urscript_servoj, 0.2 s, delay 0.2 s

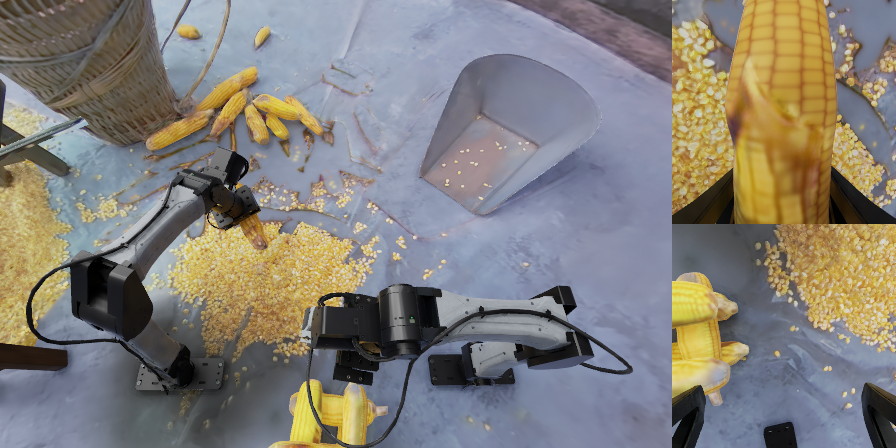R joints 90 90 99 -86 7 7, 26 -41 249, 13 24 -96, 98 -16 9, 98. L joints -21 97 83 -55 2 -48, 363 204 147, 32 -15 -94, 40 -88 28, 52. Camera -114 -7 930, 50 -2 -87, -2 -100 1
servoj([1.5625, 1.5636, 1.7355, -1.4925, 0.1305, 0.1214]) # right
rq_move(1) # right
servoj([-0.3638, 1.7016, 1.4418, -0.9546, 0.0271, -0.8309]) # left
rq_move(119) # left

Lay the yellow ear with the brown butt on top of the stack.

servoj([1.3580, 1.4898, 1.6688, -1.4739, 0.0641, -0.1174]) # right
servoj([-0.4730, 1.5323, 1.3745, -1.0342, 0.1460, -0.5730]) # left
rq_move(224) # left
